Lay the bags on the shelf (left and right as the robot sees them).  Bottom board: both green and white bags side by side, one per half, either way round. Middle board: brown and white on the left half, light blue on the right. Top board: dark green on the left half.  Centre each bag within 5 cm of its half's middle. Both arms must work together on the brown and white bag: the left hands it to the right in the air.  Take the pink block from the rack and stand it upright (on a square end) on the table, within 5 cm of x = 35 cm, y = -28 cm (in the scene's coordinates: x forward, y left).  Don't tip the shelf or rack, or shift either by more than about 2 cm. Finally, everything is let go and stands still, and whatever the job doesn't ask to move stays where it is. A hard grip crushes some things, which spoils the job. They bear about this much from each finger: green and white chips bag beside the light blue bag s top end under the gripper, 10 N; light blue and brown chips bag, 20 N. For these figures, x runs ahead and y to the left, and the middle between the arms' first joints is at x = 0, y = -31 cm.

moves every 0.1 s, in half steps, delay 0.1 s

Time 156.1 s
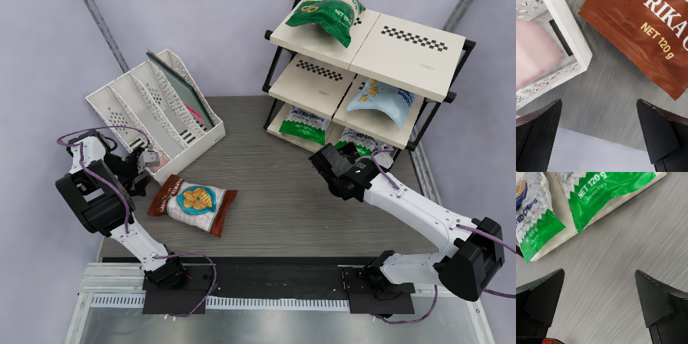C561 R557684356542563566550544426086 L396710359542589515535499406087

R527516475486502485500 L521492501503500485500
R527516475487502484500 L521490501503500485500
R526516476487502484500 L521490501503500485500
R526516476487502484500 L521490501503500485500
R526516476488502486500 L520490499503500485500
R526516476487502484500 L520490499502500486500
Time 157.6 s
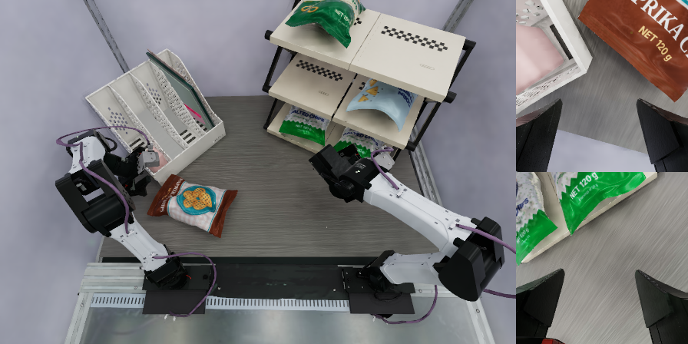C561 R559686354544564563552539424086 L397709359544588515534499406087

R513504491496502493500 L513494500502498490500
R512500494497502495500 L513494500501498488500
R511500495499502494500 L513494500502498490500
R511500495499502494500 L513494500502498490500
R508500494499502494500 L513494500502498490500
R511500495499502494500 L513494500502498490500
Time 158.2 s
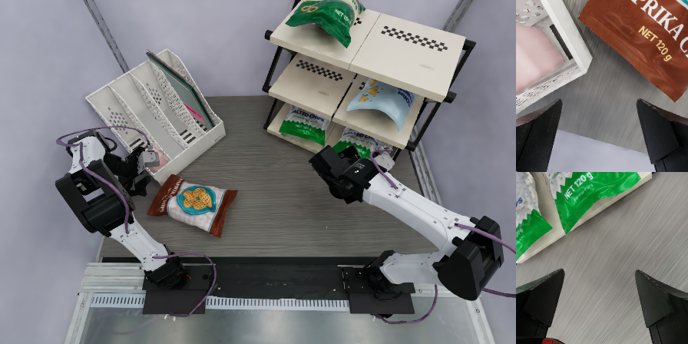C561 R560686353545564562552538423086 L397709359544588515534499406087

R511500495499502494500 L513494500502498490500
R512498496499502494500 L513494498500498491500
R511500495499500494500 L511496499500500491500
R511500495499500494500 L508496498
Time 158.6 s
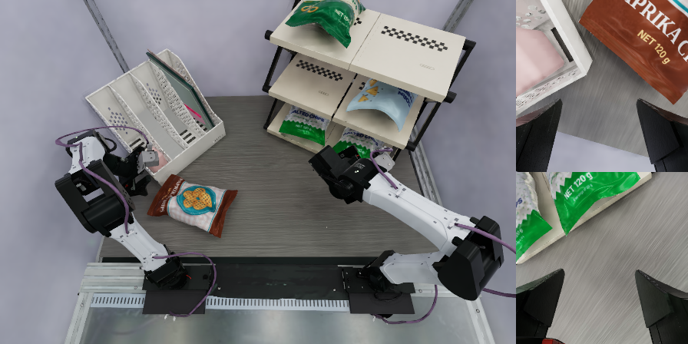C561 R560686353545564562551538423086 L398709359547587516535499406087

R511500495499500494500 L504496498
R509496495
R507496496
R507496496
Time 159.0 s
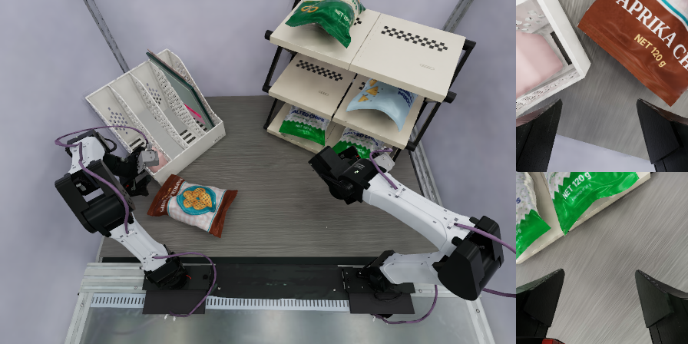C561 R560687353545564562551538423086 L399709359548586516535498406087

R510496497 L495520498
R510496497 L491542496500498500500
R510496497 L490560494
R507496496 L494572492
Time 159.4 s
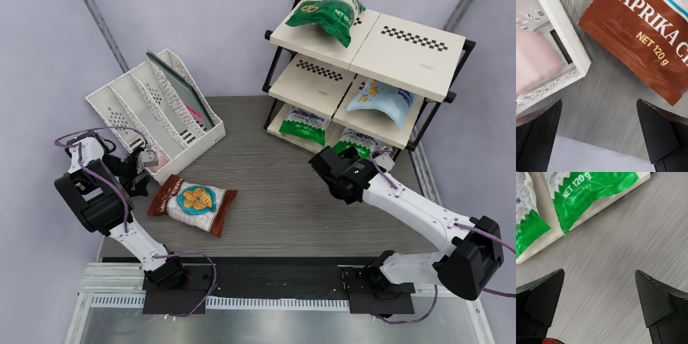C561 R560687353545564562551538423086 L398711358548586516536498407087

R507496496 L500572496
R507496496 L506570499
R510496497 L518556500
R510496497 L529544496
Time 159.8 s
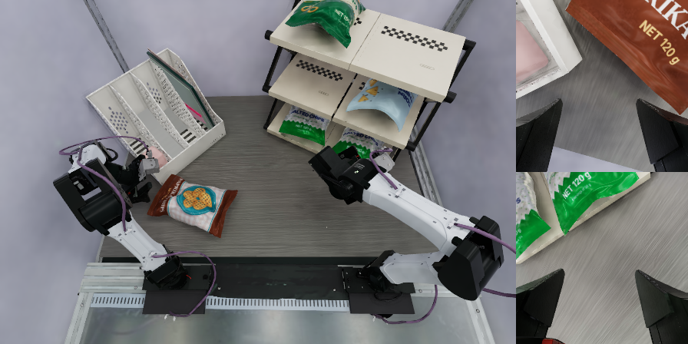C561 R560687353545564562552538423086 L397718356549586517537497407086

R508496498 L541530488
R508496498 L547522478501500502500
R508496498 L554510470503500501500
R508496498 L557502462505498497500
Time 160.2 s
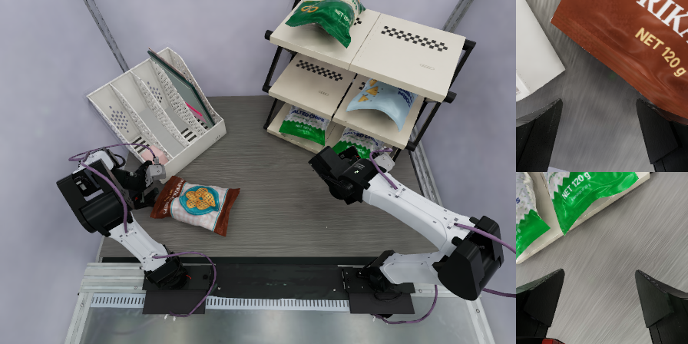C561 R560687353545564562552537423086 L404723353551585516535496406085

R508496498 L566496457507498496500
R508496498 L575494454508496494500
R508496498 L562496468506498495500
R508496498 L566496471505498493500
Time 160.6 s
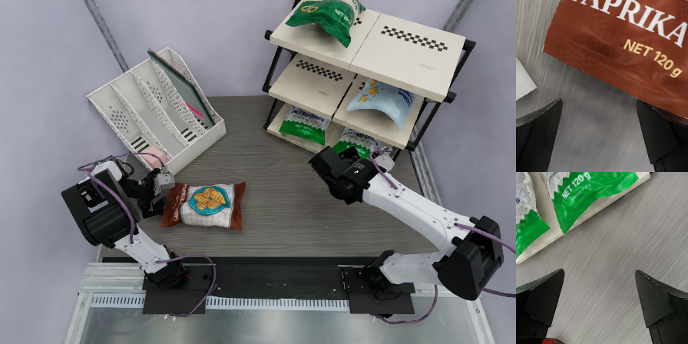C561 R560687353545564562552537423086 L412723346552583517535497406085

R505496497 L570498471507496492500
R505496497 L568502470504496491500
R505496497 L576498468504496491500
R506496499 L577498474506494490500
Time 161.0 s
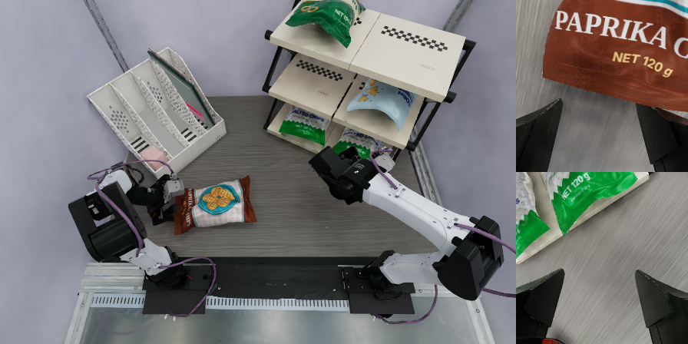C561 R560687353546564562552537423086 L421722341555581518534498406085

R506496499 L569502473504494491500
R504496500 L577500474503494489500
R504496500 L579500479505494488500
R504496500 L573504480503494489500
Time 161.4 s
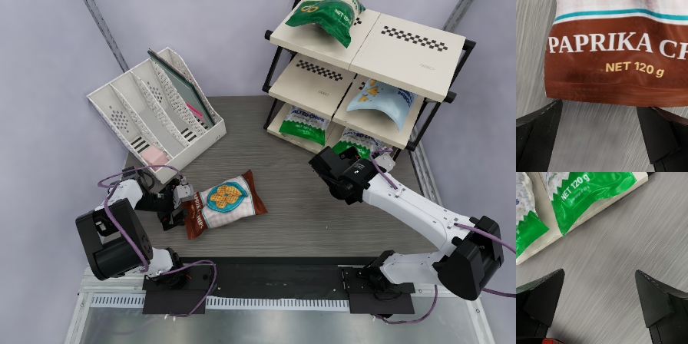C561 R561687353546564561552537423086 L433721336558579520534499406085

R504496500 L580502481503494487500
R503496501 L581502487503492487500
R502496499 L573504489503492487500
R502496499 L579504491504492487500
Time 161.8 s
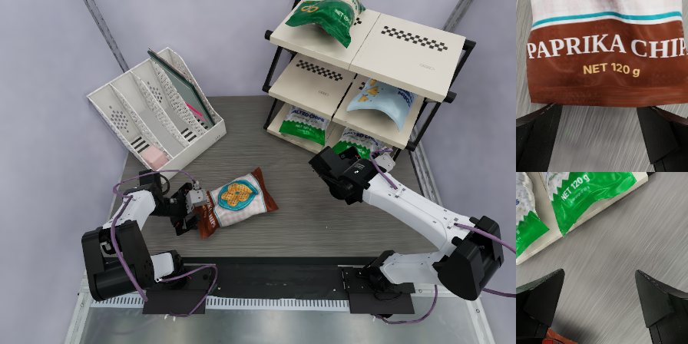C561 R561687353546564562552537423086 L445721332562576519531498405085

R502496499 L581502496504488487500
R503496501 L572504499503490489500
R503496501 L577502505504490487500
L575502515505486488500
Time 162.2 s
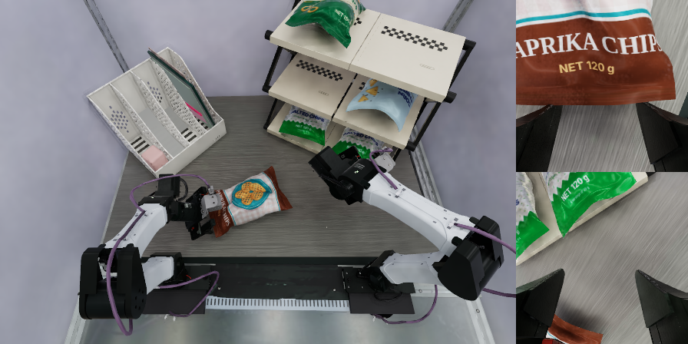C561 R561687353547564562552537423086 L455721330565573519530498405085

L565504516506486490500
L571502529509488491500
L569500546511484490500
L552502545510484493500
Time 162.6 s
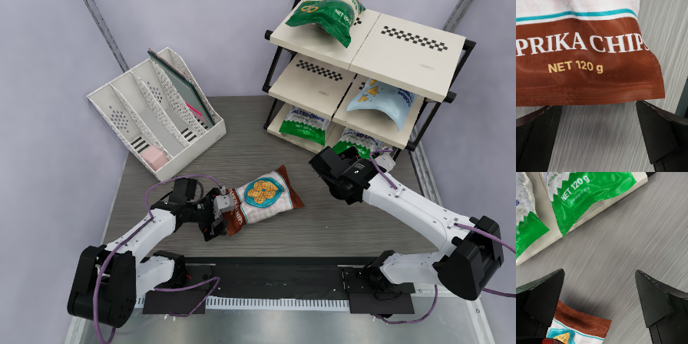C561 R561687353547564562552537423086 L467722329569570518530495405085

L554500544512484492500
L552496549513484491500
L541496544514486493500
L525496536513488495500
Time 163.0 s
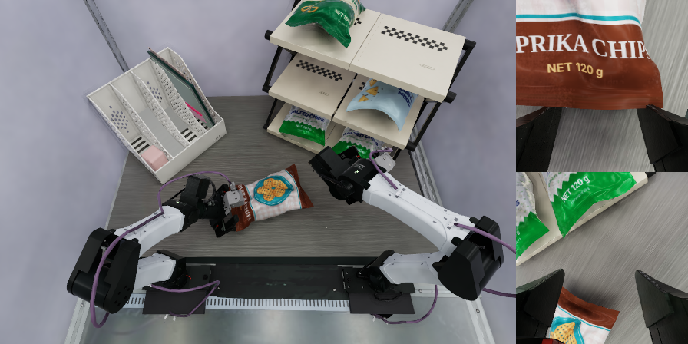C561 R561687353547563562552537423086 L475723332571568519531493405085

L492480529516488496500
L469470518514490497500
L446462505513492498500
L432458490509496500500
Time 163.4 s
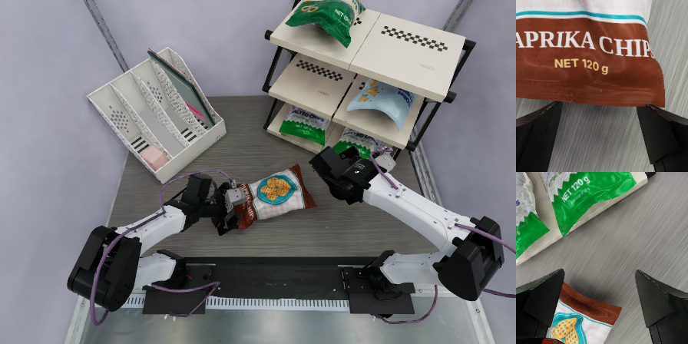C561 R561686352547563562552536423086 L473720335571565525537496407085

L449468479496494493500
L468474478486492487500
L490478485477486478500
L500476491473480473500
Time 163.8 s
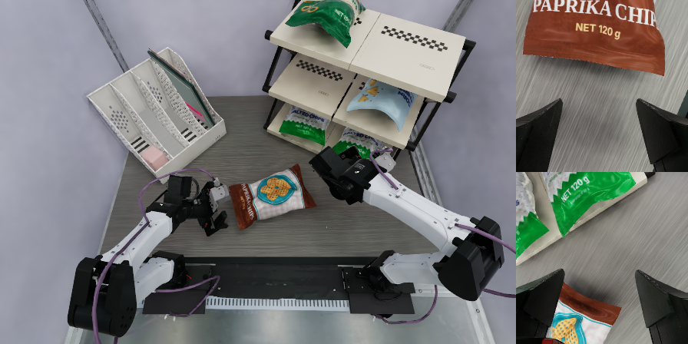C561 R561686352547563562552536423086 L465716332572565527542491410085

L506474499470476468500
L508474503469472466500
L510474506466470466500
L514474509466470464500
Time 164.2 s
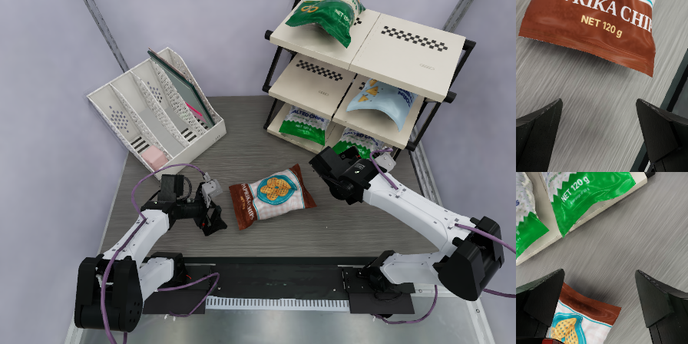C561 R561686352547563562552536423086 L464715330576560526550471419085

L515476512466470464500
L515478517466470464500
L516478523468470465500
L517480525468470465500
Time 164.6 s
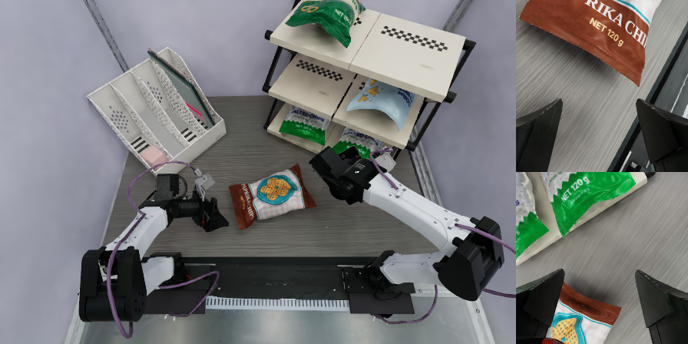C561 R561686352547563562552536423086 L465713330581553526555448435085

L517484525468472465500
L516488523467472463500
L515492520466472464500
L513494516464474465500
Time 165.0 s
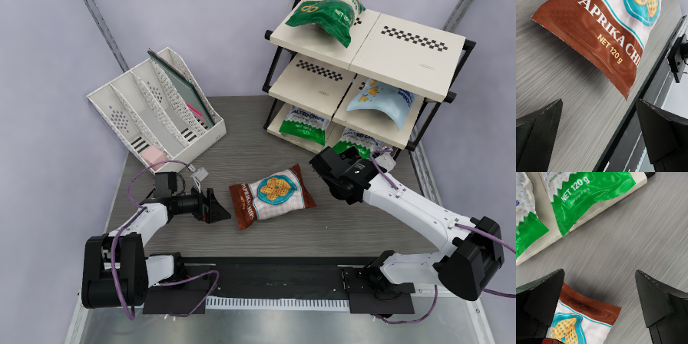C561 R561686352547563562552536423086 L467712333584546529554429455086

L514492518464474465500
L515490520464476465500
L514492518464476465500
L512490519464478465500
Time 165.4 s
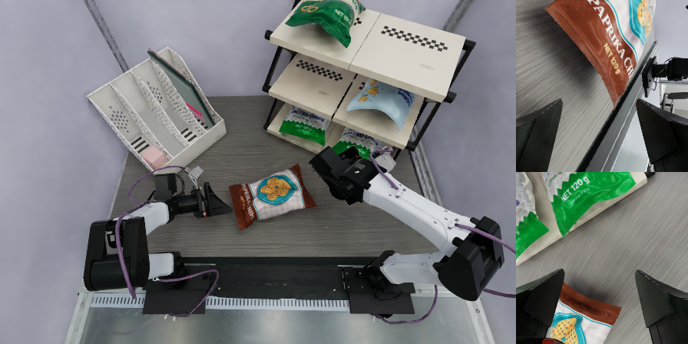C561 R561686352547563562552536423086 L469712335587538530544412482086

L512490519466478466500
L512490519467480467500
L514492518473484473500
L514494518479488477500
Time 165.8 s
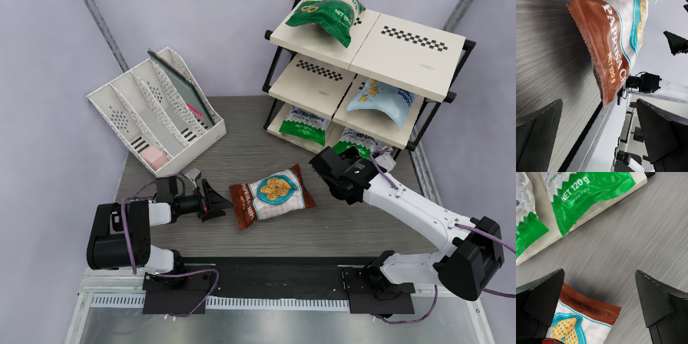C561 R561686352547563562552536423086 L471712336589532532532405506086

L513494516487492484500
L511494508496494488500
L508490503504496494500
L506490499507500496500
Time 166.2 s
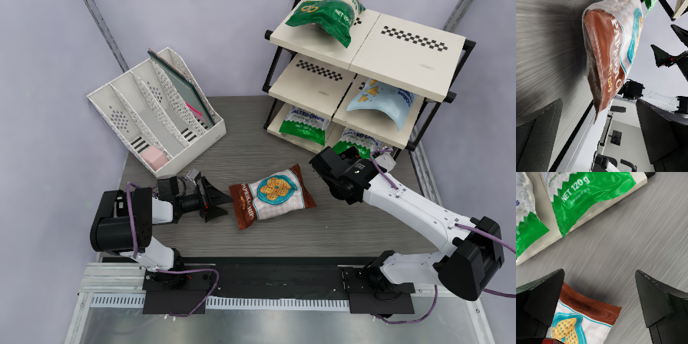C561 R561686352547563562552536423086 L471712339589529535525404515086

L507492496506500499500
L506494495506502499500
L504494495506502499500
L504496495506502499500
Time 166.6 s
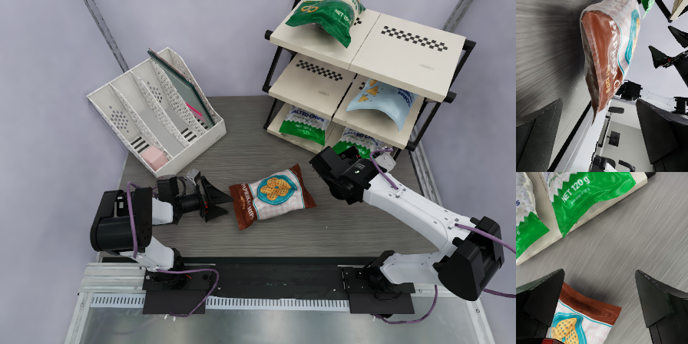C561 R561686353547563562552537423086 L471712339589528535525404515086

L505496497506502499500
L505496497506500499500
L505496497507500501500
L505496497507500501500
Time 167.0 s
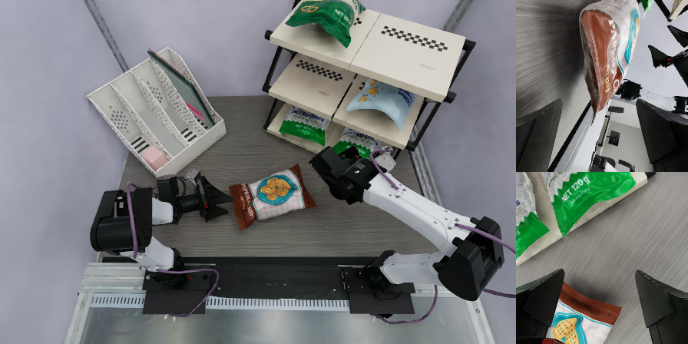C561 R561686353547563562552537423086 L471712339590528534524404515086

L504496495507502501500
L504496495507502501500
L504496495507500501500
L505496497507500501500
L505496497507500501500
L505496497507500501500
L504496495507502501500
L505496497507500501500
L505496497507500501500
L505496497507500501500
L504498498507500501500
